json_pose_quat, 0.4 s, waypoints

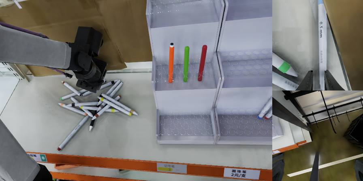R 275 -353 302, 45 1 -89, -1 -100 -2, 90. L 372 386 16, 35 29 -89, 93 -6 35, 14. Camera 57 6 550, 47 35 -81, 37 -91 -18
{"right": {"position": [0.275, -0.353, 0.302], "rotation": [0.008, -0.973, 0.008, -0.229], "gripper": 0.090}, "left": {"position": [0.372, 0.386, 0.016], "rotation": [0.024, 0.691, 0.684, 0.233], "gripper": 0.014}}

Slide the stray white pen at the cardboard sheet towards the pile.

{"right": {"position": [0.276, -0.353, 0.302], "rotation": [0.008, -0.973, 0.008, -0.230]}, "left": {"position": [0.372, 0.386, 0.014], "rotation": [0.016, 0.686, 0.689, 0.233], "gripper": 0.013}}
